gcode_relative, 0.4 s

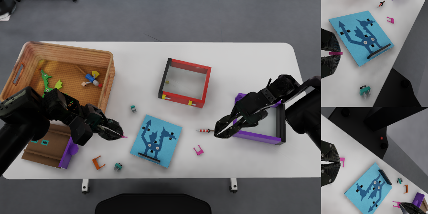R 363 -204 137, -33 56 -76, 86 51 0, 0. L 372 128 72, -12 -61 -78, -62 66 -42, 5. Camera 146 -6 872, 39 -1 -92, 2 -100 2

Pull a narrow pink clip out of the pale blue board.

T1 G91 G1 X-4.6 Y-25.3 Z12.2
T2 G91 G1 X-8.0 Y17.5 Z-8.6 A-2.9 B-4.2 C-5.3 S0.0
